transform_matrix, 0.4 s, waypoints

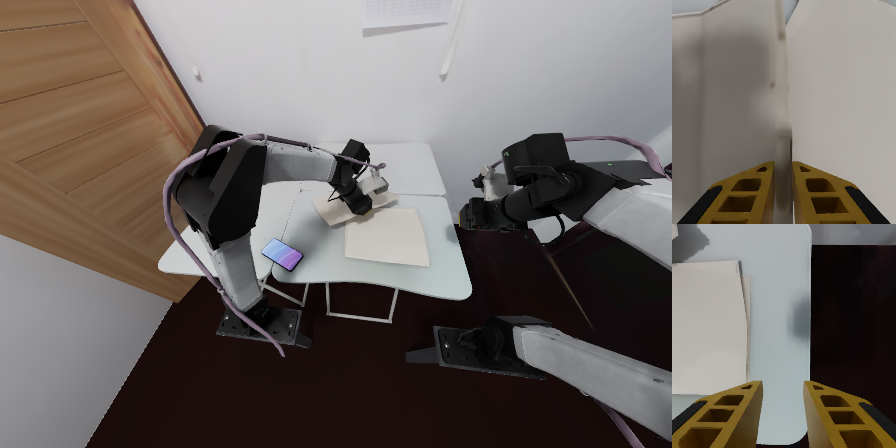R 261 -253 161, 45 0 -89, 1 -100 1, 26. L 362 13 79, 25 -42 -88, -87 -49 -1, 9. Camera -60 31 554, 59 12 -80, 12 -99 -6
right matrix: 0.892 0.006 0.452 0.261 0.009 -1.000 -0.003 -0.253 0.452 0.007 -0.892 0.161; gripper: 0.026
left matrix: 0.428 -0.869 0.248 0.362 -0.764 -0.494 -0.415 0.013 0.484 -0.012 -0.875 0.079; gripper: 0.009

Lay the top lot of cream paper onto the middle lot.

right matrix: 0.892 0.006 0.452 0.261 0.009 -1.000 -0.004 -0.253 0.452 0.007 -0.892 0.161
left matrix: 0.131 -0.989 0.074 0.253 -0.874 -0.151 -0.463 -0.047 0.468 -0.004 -0.883 0.074; gripper: 0.000
